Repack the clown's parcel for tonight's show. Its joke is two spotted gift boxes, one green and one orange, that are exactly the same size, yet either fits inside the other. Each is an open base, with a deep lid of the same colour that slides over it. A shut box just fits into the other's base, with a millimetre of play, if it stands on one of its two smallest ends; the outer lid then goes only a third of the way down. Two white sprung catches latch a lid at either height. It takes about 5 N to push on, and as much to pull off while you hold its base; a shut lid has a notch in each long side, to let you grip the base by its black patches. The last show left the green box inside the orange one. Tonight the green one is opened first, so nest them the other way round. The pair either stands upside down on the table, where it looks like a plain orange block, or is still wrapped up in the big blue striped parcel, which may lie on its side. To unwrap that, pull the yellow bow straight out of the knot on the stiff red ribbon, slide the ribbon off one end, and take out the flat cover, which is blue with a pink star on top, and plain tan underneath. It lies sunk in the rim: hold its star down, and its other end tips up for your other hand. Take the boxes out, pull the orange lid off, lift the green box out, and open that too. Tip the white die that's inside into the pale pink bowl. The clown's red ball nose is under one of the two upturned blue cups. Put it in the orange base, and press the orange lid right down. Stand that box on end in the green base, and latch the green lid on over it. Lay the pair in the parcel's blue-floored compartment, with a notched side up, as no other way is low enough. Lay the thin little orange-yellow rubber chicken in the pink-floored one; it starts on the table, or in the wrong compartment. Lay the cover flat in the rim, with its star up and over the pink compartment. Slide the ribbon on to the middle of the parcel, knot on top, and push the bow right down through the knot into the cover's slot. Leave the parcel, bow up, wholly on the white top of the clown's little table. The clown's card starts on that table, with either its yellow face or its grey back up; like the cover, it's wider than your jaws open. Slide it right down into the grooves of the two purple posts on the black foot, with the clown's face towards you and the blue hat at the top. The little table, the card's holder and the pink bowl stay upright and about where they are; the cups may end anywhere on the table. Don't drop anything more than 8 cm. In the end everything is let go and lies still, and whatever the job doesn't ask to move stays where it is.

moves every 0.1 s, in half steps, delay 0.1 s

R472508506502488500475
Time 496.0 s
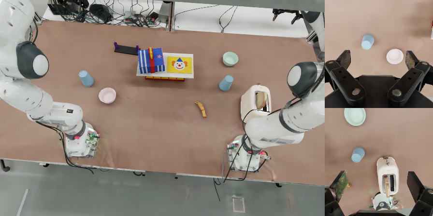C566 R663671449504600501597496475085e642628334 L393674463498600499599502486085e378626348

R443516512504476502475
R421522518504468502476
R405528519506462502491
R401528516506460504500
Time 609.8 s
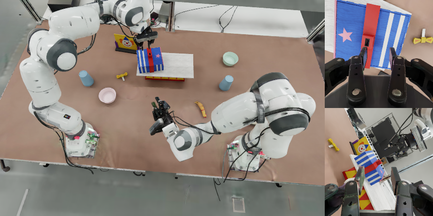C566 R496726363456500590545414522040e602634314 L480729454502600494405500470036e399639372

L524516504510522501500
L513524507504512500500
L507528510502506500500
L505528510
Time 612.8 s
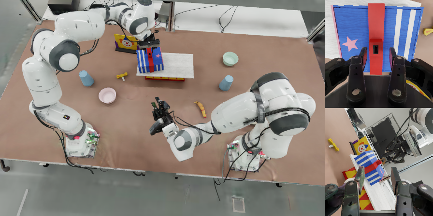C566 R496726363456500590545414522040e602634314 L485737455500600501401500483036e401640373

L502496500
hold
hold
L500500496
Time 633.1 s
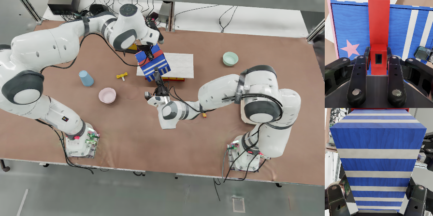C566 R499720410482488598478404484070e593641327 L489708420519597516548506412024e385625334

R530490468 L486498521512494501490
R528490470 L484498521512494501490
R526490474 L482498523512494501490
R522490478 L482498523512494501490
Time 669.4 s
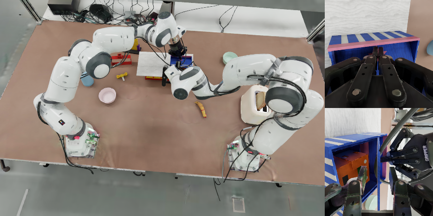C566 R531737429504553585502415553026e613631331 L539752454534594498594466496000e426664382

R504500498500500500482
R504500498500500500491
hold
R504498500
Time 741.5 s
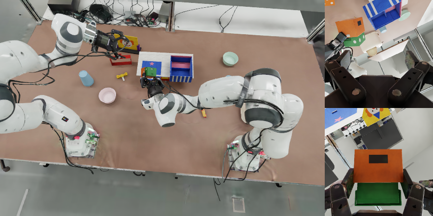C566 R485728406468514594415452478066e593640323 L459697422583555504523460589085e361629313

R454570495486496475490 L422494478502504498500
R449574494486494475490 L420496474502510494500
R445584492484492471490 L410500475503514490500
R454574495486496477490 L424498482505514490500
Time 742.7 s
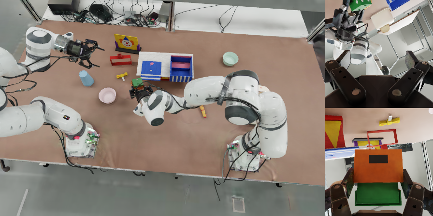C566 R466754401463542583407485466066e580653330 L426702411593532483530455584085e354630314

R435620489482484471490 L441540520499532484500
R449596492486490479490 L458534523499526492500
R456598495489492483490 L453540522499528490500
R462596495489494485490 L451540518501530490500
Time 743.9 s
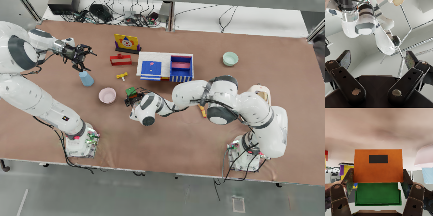C566 R455779399462555574411501455066e569671336 L412710410591512461539452578085e367627349

R494552498494502498490 L491506511504506504500
R494550498494502498490 L491506511504506504500
R496552498494502500490 L493506511504506504500
R496548498494502500490 L493506511504506504500
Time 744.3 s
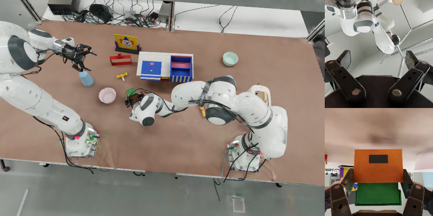C566 R454782399463556574411501455066e568673336 L412710410591511461539452578085e367627349

R494544498494502500490 L493506511504506504500
R494538498494502500490 L493506511504506504500
R494534498494502502490 L493506511504506504500
R494532498494502500490 L493508511504506504500
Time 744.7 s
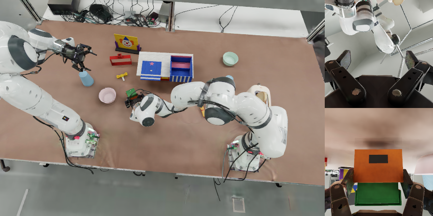C566 R454784399463556574411501455066e568674336 L412710410591512461540451578085e367627350

R496532498494502500490 L493510509502506504500
R496532498494502500490 L494510506
R496534498494502500490 L496508502
R496534498494502500490 L498506500
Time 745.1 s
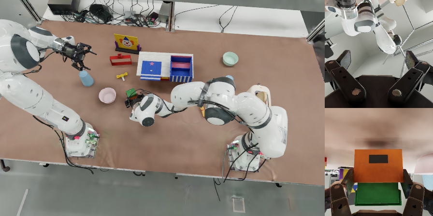C566 R454784399463556574411501455066e568674336 L411710411590513459542451576085e368627351

R496534498494502500490 L498504500
R496534498494502500490 L498504500
R496534498494502500490 L498504500
R498530498494502500490 L498504498
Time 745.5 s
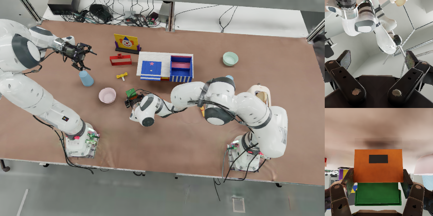C566 R454785399463556574411501454066e568674336 L411710411590513459542451576085e368627352

R498522500 L498504498
R498512500 L498504500
hold
hold
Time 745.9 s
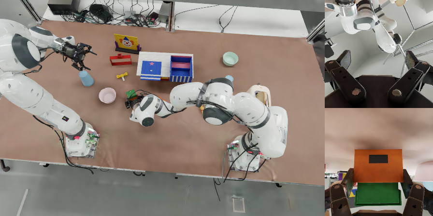C566 R454788399463557573411500454066e567677337 L411710411590513459542451576085e368627352

hold
R502500498
R504500498
hold
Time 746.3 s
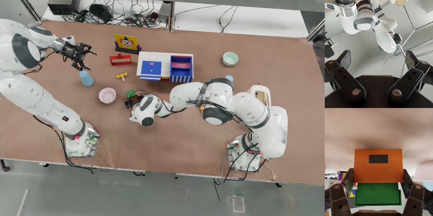C566 R453788399463558573411500455066e567677337 L411710411590514459542451576085e368627352

hold
hold
hold
hold
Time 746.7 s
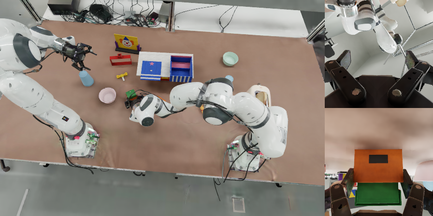C566 R454788399463558573411500455066e567677337 L411711411590514458543451576085e369628352

hold
R502500498500502500519 L504506498513506507500
R502500500500500500519 L508512497527512516500
R502500500500500500519 L514518499538516521500
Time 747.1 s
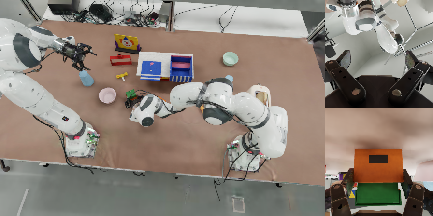C566 R454788399463558573411499455068e567677337 L411712411589516457545450574085e369627352

R502500500500500500514 L520514500546518525500
R512482477 L522506498548518524500
R523464456 L522502496550516524500
R542444445494506506500 L520500495550516522500
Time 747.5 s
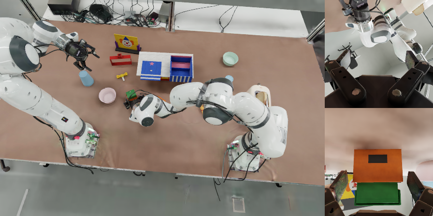C566 R453788398463558572411499455085e567676337 L412717412580535452560444558085e368627348

R562426441491512511500 L519500493550514520500
R567430455491514511500 L519498489539510513500
R578432474485520517500 L521504484539510513500
R583436490478524524500 L521508484541512515500
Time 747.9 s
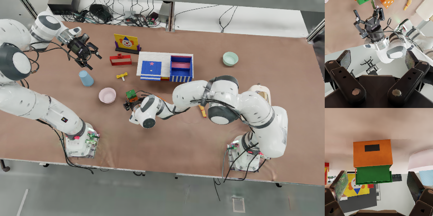C566 R456780391462560570410492458085e571668335 L414719413570554453571441539085e365626340

R586440499470528528500 L523514484545516517500
R587442507466530531500 L525512484548520518500
R587440509464532531500 L525512484549522516500
R587440507464532531500 L525512484549524516500
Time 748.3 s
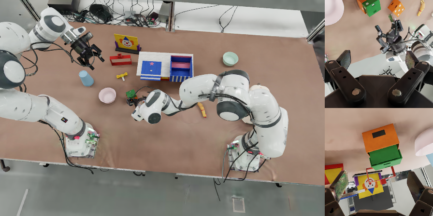C566 R463772392461564567408473472085e577658336 L415722413558569457580443519085e362626334

R585442504464532531500 L523512484547526514500
R584442500464534531500 L523514484547528514500
R584444500464534531500 L523516486545530513500
R582444498462536529500 L523516486543532513500
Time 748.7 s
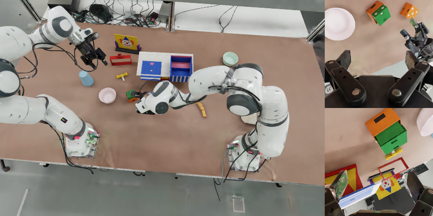C566 R471764395460569561411455493085e586650337 L418726413544582464587450493085e361626329

R582444498462536527500 L523516486541534513500
R582444500464536527500 L523516488541536511500
R582444500464538527500 L523516488539538509500
R582446498464538525500 L521518488537538509500
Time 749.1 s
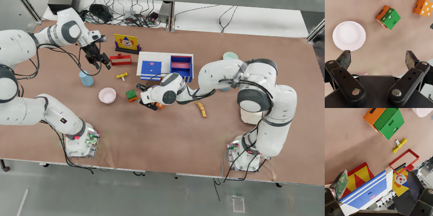C566 R479756397459574554420443517085e594643338 L421730412530591472586461467085e361626326

R582446496462538525500 L521518488535540507500
R582446496464538523500 L521518488535542505500
R580450496465536521500 L521516488530542502500
R574456494471530514500 L519514487526536500500
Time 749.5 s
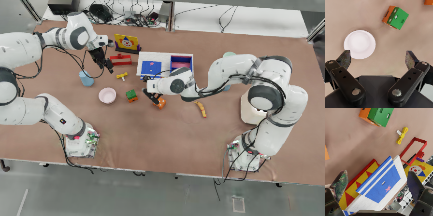C566 R486747399458578547435438544085e603637337 L424735412519596479577472443085e362626326

R566464491475524512500 L515510489522530500500
R551478486484516505500 L509504489518518499500
R547484484486512503500 L509502491516516497500
R541488485488510503500 L507500491514514497500
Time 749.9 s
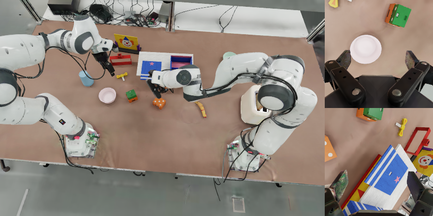C566 R492742401458580543446440559085e609634335 L426737412514598483567478429085e362626326

R539488487488510503500 L507500491514514495500
R539486489490510503500 L509502491512512495500
R539486491490508503500 L510502493512510497500
R539486489492508503500 L510502493512510497500
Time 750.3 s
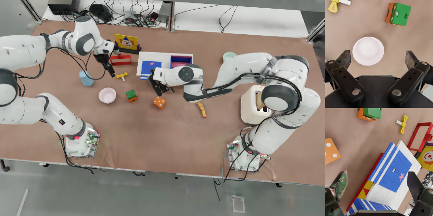C566 R494740401458581540452443566085e612632333 L426738412512598484561480423085e362626326

R537486489492508503500 L510502493512510497500
R533490487494506500500 L508500493510506497500
R529494486 L506498496510502495500
R525498486 L506498496508498495500
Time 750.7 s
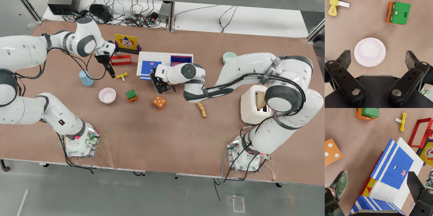C566 R496738401458582538456444571085e613632332 L427739411511598486556482419085e362626327

R523500486 L504496496508498495500
R523502486 L504496496508498495500
R523502486 L504496496508498495500
R523500486 L504496496508496495500
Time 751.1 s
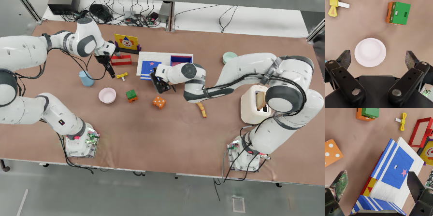C566 R497738401458582538457445571085e614631332 L427739411511598486555482419085e362626327

R521500486 L504496496508496495500
R521500486 L504496496508496495500
R521500488 L504496494508496495500
R521500488 L504496494506496498500
R521500488 L504496494506496498500
R521500488 L504496494506496498500
R521500488 L504496494506496498500
R521498488 L504496494506496498500
R515498491 L504494496506496496500
R510498495 L502494496506496496500
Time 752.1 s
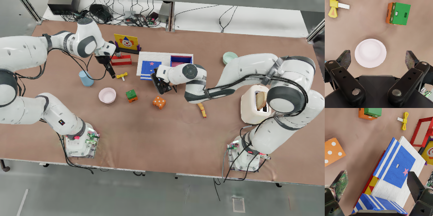C566 R498738400458582538456445571085e615631331 L428740411511598487555483418085e362626326

R506498498 L498492494504494498500
L498492494504494498500
L498490494502494498500
L496492496
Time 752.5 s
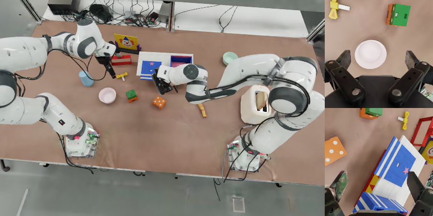C566 R499738400458583538456445571085e615630330 L428740411512599488555483418085e362626326

L496492496
L496492496
L496492496
L496492496
L496492496
L496494496
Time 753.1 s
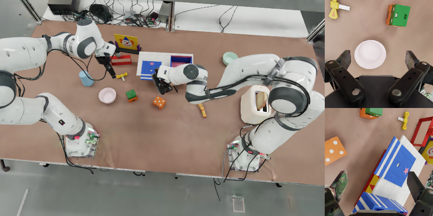C566 R499738400458583538456445571085e616630330 L428739411512599488556483419085e361627325

L498496498
R516486505490512505500 L506508498504516500500
R531470508479522510500 L514520499508532501500
R545454513471532512500 L520530500510548501500
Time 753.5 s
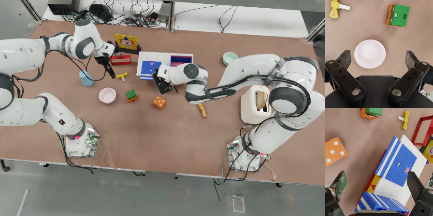C566 R500737400458583536459447574085e616630330 L428739411513599490555484418085e360627324

R553444512469536514500 L526536500508556499500
R557440510469538514500 L528538502506560500500
R555440510467538515500 L531542506506562498500
R553444510467540513500 L531546510504562498500
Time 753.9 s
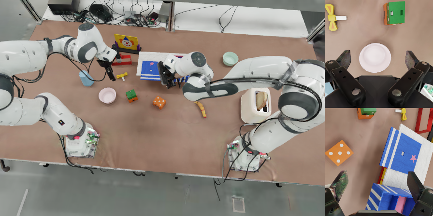C566 R507730402458586529477459588085e622628324 L430741409512599492533489406085e360627324

R551444514467540513500 L529552512502562498500
R552444518465542511500 L529554514500562496500
R550444520465544511500 L531554514498560494500
R548440522463546509500 L533554514495560492500
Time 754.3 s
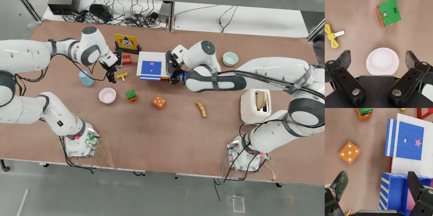C566 R516722403458588522497475597085e628626318 L433746409513599492505491400085e361626328

R542438525463548509500 L537552511495558490500
R540436525463548509500 L539550511493558488500
R538436527463548509500 L541550513493558488500
R540438529462550507500 L541548515493558486500
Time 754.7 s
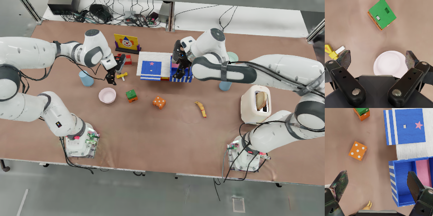C566 R524714404459590513518494598085e633625314 L436751407515598488476492403085e364626333

R540438529462550505500 L542548519493556486500
R540438531462550505500 L540548521491556487500
R540436531462550505500 L540550523493556488500
R526454528472538504500 L538550523491556489500
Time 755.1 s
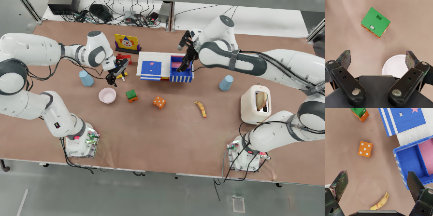C566 R531706405458591505539513591085e636625312 L440755406519596481450493414085e368625339

R512470525484524501500 L538552521491556489500
R500486522492516501500 L538552519489556487500
R493494519496512498500 L538552519489556487500
R493494519496510498500 L537558517489556487500
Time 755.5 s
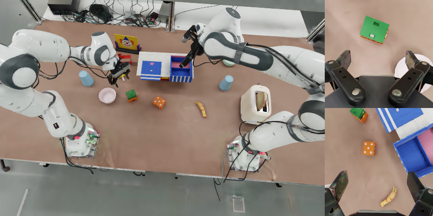C566 R535702407458591502547520586085e637625312 L443760406521594474428497430085e376626344

R493494519498508500500 L537562515491554489500
R493494519498508500500 L533556516491542493500
R494494521498508500500 L529556512494528496500
R494494521498508500500 L527552508494518498500
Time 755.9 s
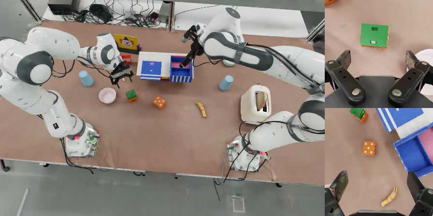C566 R535702406458591502548521585085e637625312 L446765406520592466414500449085e385627349

R494494521498508500500 L524548504496512498500
R494494521498508500500 L522544504496510498500
R494494521498508500500 L521542506498508500500
R493494519498508500500 L519542511498508500500
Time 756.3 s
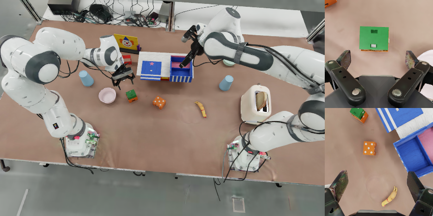C566 R535702407458591502549521585085e637625312 L447769404519591464412500453085e389628352

R493498517 L521544510498506500500
R493502513 L521544512500506500500
R493506509 L519540515
R493508509 L517536517
